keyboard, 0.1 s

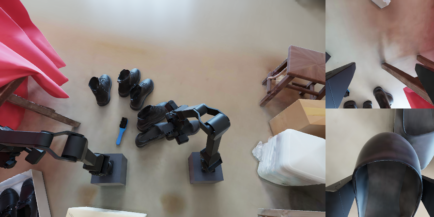R 75 990 356, -11 99 -6, -38 1 93, 69. L -562 759 209, -18 97 19, -84 -25 48, 86. Camera 1085, 1 89 46, 100 -1 0

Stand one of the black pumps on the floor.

R> d6 f1 w7 e4 x41
